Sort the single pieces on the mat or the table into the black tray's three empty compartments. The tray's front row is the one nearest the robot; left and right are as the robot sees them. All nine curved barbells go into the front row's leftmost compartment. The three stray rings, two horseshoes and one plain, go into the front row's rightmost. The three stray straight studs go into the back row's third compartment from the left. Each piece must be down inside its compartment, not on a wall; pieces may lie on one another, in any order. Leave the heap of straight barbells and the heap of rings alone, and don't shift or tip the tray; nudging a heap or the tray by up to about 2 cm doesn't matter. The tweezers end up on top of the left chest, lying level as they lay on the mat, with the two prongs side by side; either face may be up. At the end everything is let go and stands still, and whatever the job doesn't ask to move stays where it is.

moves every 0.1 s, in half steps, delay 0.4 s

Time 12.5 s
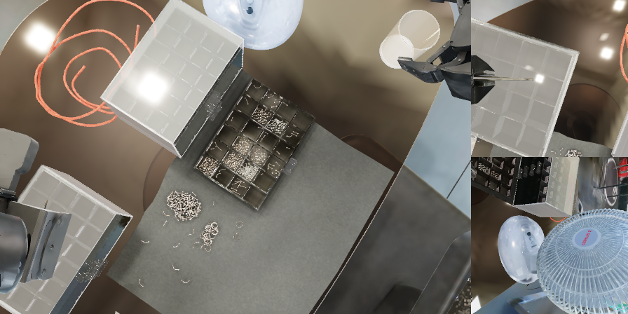C581 R561690330426556537542496591105e660609269 L424707253500600500597500475004e452599197

L496512498
L500512500499498498496
L502510499499498498514
L502504499500498500513
L502502499500500500511
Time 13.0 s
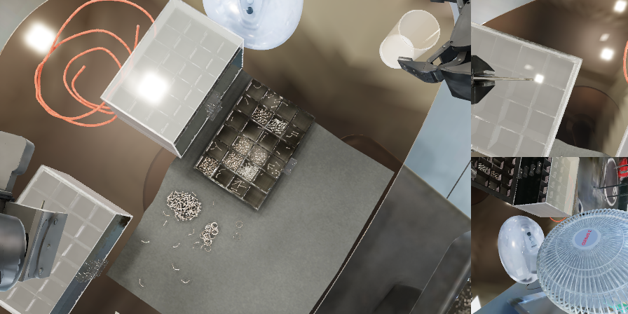C581 R561690330426556537542496591105e660609269 L422710253500600500597500476004e453602198

L503502498
L503502498
hold
hold
hold
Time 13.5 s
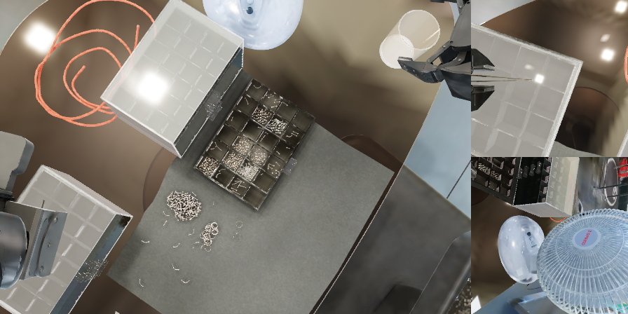C581 R561690330426556537542496591105e660609269 L421711253500600500597500477015e453603199

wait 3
L502492499
L502482499
L498462501
L497448502
L497464502
L499486503
hold
hold
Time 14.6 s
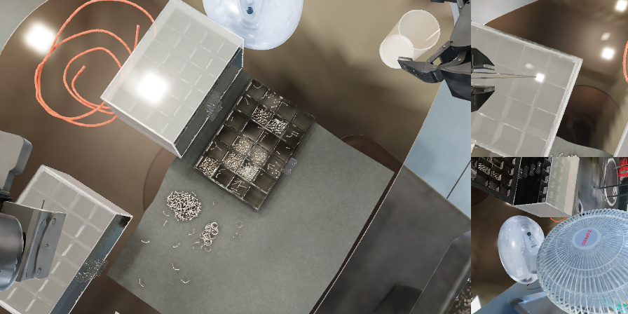C581 R561690330426556537542496591105e660609269 L422706252500600499597500477016e452600198

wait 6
L524500486500492500500
L548500471500486500500
L565502467501486497500
L568502468501486497500
L567502466501484497500
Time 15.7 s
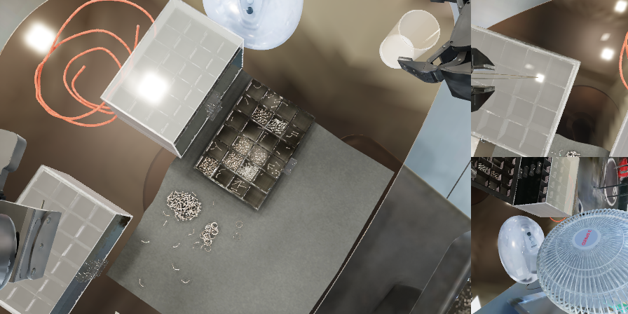C581 R561690330426556537542496591105e660609269 L422703252499600500598500478016e452598196

L566500469501486497500
L566502469501486497500
L566502469502486499500e507532454
L563512468502484499500
L563522471501484497500
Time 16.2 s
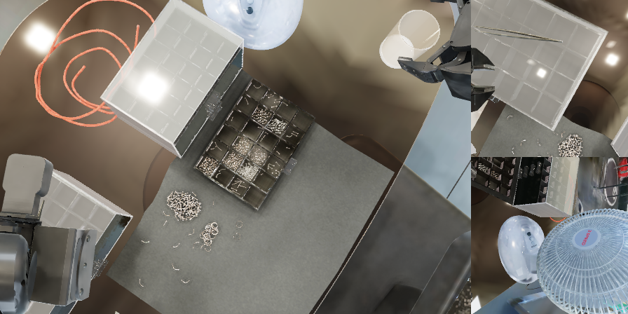C581 R561690330426556537542496591105e660609269 L437703243499600499600501493016e451600185

L550544477501484497500
L536558485501486497500
L524568488499484498500
L513572491499482498500
L513576491499484498500
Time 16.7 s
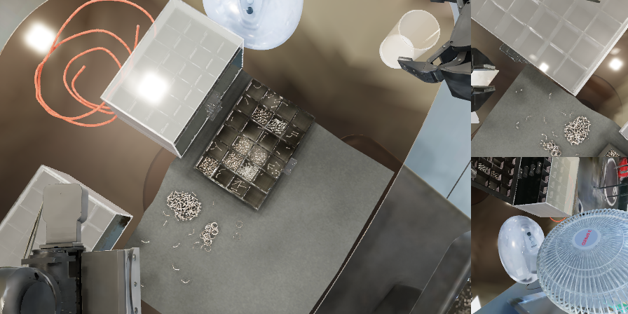C581 R561690330426556537542496591105e660609269 L451706235499600500600501507016e452607175

L512574492499484498500
L512572492499484498500
L507566493498486501500
L506548491498490501500
L505538494499492498500
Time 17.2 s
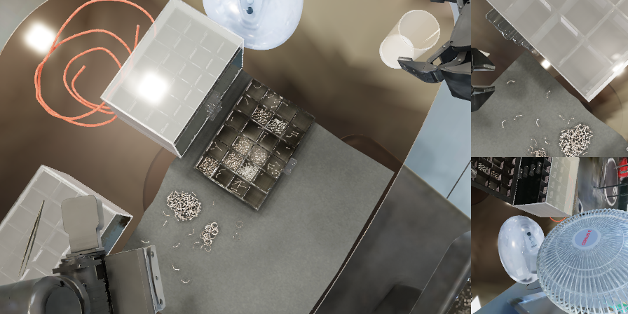C581 R561690330426556537542496591105e660609269 L456722234500600501598500521016e455616174

L502536496500492500500
L505532497498492501500
L504528495
L503522498499496498500
L502516496e509514499
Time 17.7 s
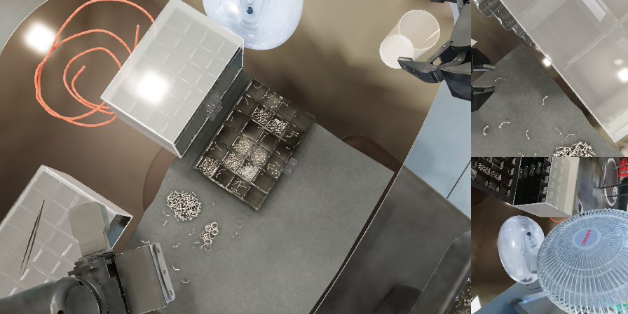C581 R561690330426556537542496591105e660609269 L457735233500600501595499531016e458623177

L502514496e509514496
L504514499502496499500
L503514501
L502516499500496500500
L502512499
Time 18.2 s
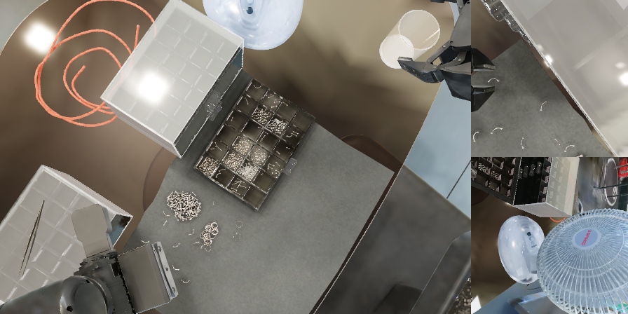C581 R561690330426556537542496591105e660609269 L457740233500600500594500535016e460627178

L502508499
hold
hold
hold
hold
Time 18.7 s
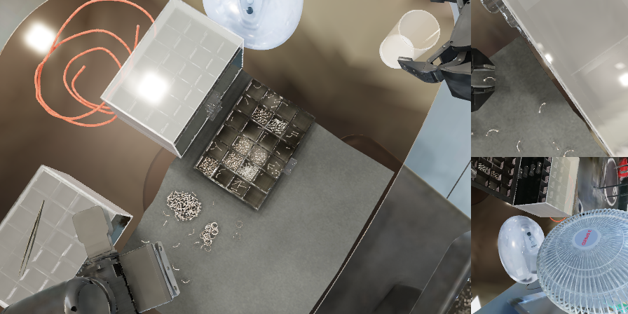C581 R561690330426556537542496591105e660609269 L457742232500600500593500537016e461629178

L505506497
L505510494
L504508495
L502508496
L501512497
L502510496
L502508496
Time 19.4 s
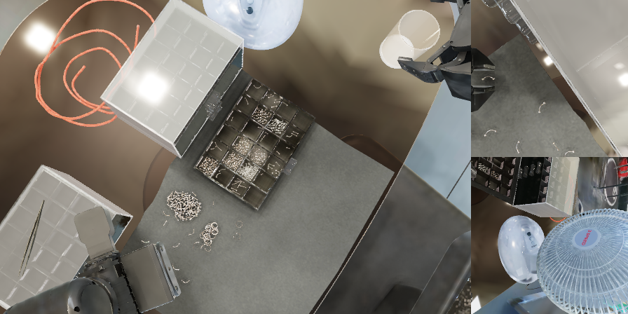C581 R561690330426556537542496591105e660609269 L458744232500600501593500537016e461629178

L501508497
L501508497
L501506497
L502504499
L502506499
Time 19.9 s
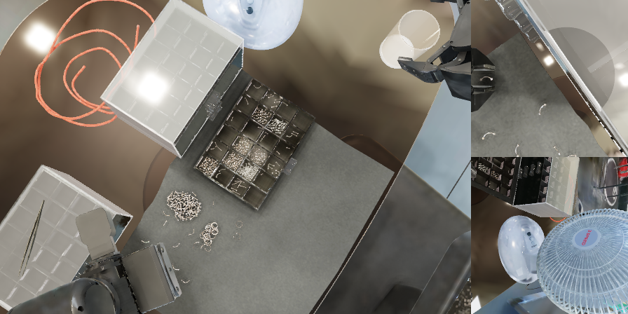C581 R561690330426556537542496591105e660609269 L458745232500600501593500537016e462630178

L500500500
hold
L500498500
L502496499
hold
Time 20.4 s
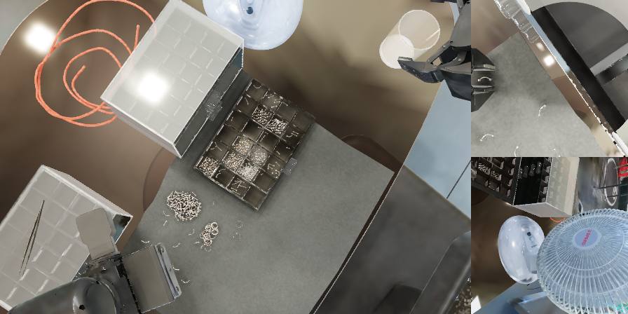C581 R561690330426556537542496591105e660609269 L458746232500600500593500537016e462630179

hold
hold
L499502498
L497504499
L498502501500500500483
L500502500500500500483
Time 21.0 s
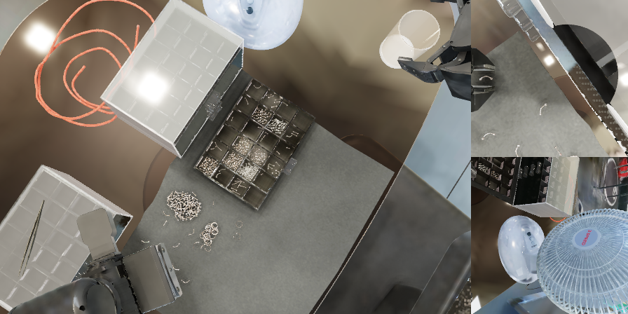C581 R561690330426556537542496591105e660609269 L458746232500600500593500537016e462630178

L502502499500500500491
hold
hold
hold
L502486499
L502472499
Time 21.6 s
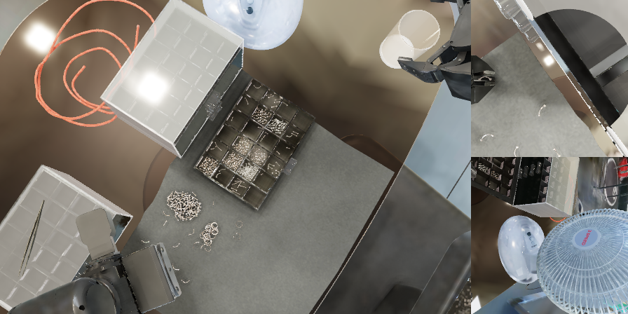C581 R561690330426556537542496591105e660609269 L458746232500600500593500537004e462630178

L498456501
L496446508
L496464508
L497486507
L498496501
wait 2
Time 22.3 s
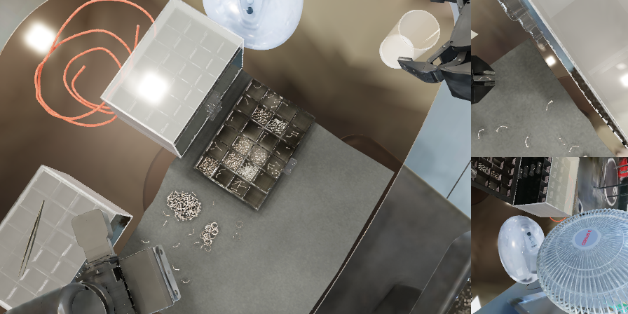C581 R561690330426556537542496591105e660609269 L458738231500600500593500537004e460627175

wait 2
L519498516500498500497
L538498530500494500497
L558500542502494499497
L558502542502492499497
L562502544501492497497
L562502544499492498497
L562502544500492500497
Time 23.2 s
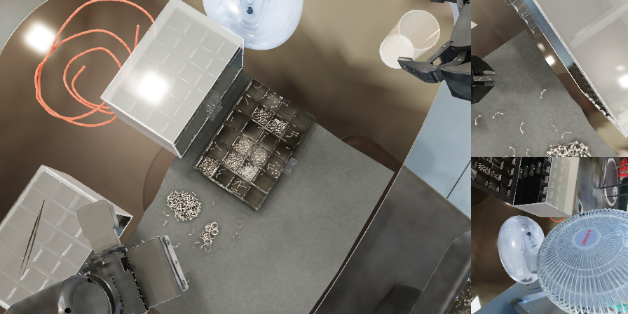C581 R561690330426556537542496591105e660609269 L462737235499600500592501540004e461628177

L561502543502492499497e527536518
L561500543502492499497e530536518
L562500544501492497497
L562500544501492497497
L560502544500492500497
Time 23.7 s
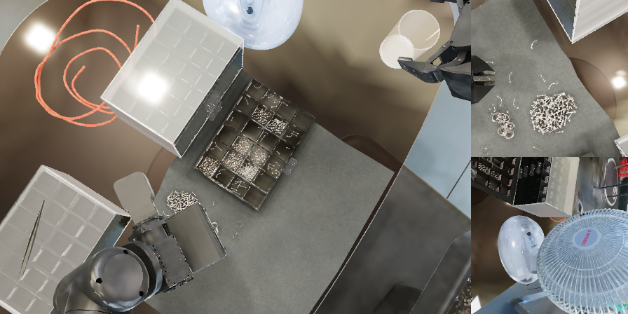C581 R561690330426556537542496591105e660609269 L477737246499600500589501546004e465635183

L560502541500492500497
L563502542501492497497
L536502524499494498497
L531504520500494500497e525520512
L531504524500494500497e527522515
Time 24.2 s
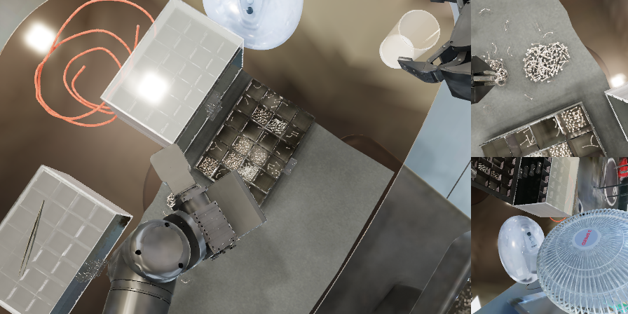C581 R561690330426556537542496591105e660609269 L492737258499600500585500552004e472642189

L543502526501494497497
L520502515
L516506509
L518508512500498500497
L521508512500498500497
